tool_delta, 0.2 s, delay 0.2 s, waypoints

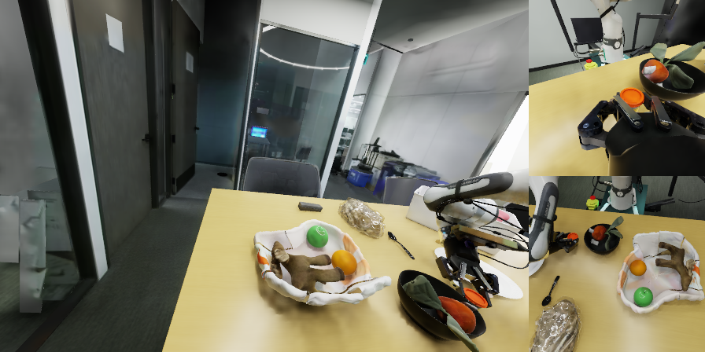R 654 392 365, -36 45 -82, -92 0 40, 49. Camera 441, 6 33 94, 99 -16 0

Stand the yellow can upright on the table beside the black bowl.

R499506499499500501460
